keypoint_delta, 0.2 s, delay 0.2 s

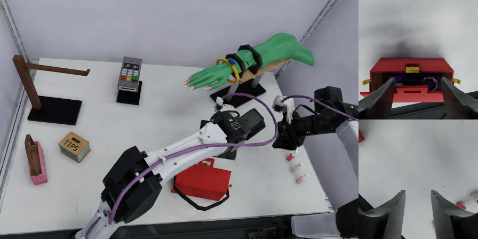R 451 666 446, -47 83 30, 55 1 83, 35. L 234 695 400, 8 84 53, 99 -4 -10, 64. Camera 859, 15 80 58, 98 -18 0

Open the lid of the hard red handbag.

R500500500502500503497500496 L497508513495530438486525442
